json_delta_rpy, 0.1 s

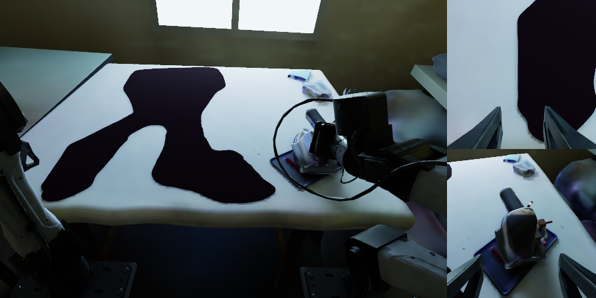R 254 -253 191, 88 -19 -43, -22 -98 -1, 71. L 243 473 97, 62 1 -78, 4 -100 2, 39. Camera -219 -2 542, 77 0 -64, 2 -100 2

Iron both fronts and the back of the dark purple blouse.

{"left": {"position": {"x": 0.5, "y": 0.4, "z": -0.3}, "grip": 0.40}}
